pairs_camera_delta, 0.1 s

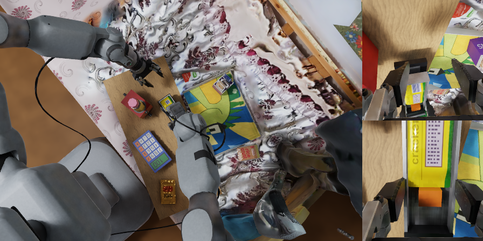R -10 -6 1218, -9 -9 99, 82 -57 2, 54. L -95 -157 1194, 45 31 84, 74 -65 -16, 50. Camera 1390, -1 -5 -100

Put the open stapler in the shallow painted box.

R: position x=+29 y=+15 z=-19 rotation rx=+0.9 ry=+0.5 rz=+1.4 grip=-42 | L: position x=+0 y=+1 z=+0 rotation rx=+0.0 ry=+0.1 rz=-0.1 grip=+1
